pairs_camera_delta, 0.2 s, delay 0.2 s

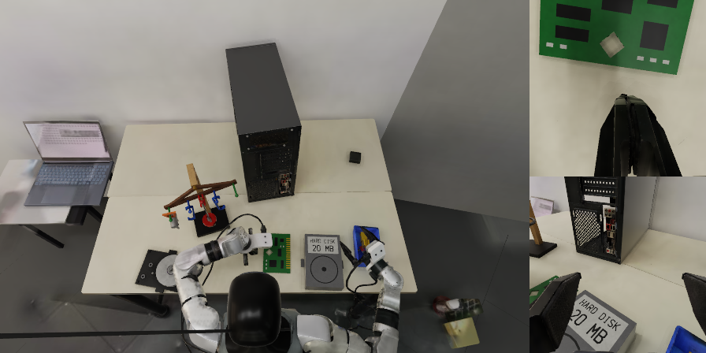R 282 196 1003, -52 -67 53, 85 -48 23, 81. L -32 273 1117, 32 48 82, 11 84 -53, 0. Camera 1147, -3 -53 -85

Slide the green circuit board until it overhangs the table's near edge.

R: position x=+0 y=+0 z=+0 rotation rx=-0.1 ry=+0.0 rz=+0.0 grip=+1 | L: position x=+23 y=-11 z=+2 rotation rx=+0.0 ry=+1.7 rz=+4.6
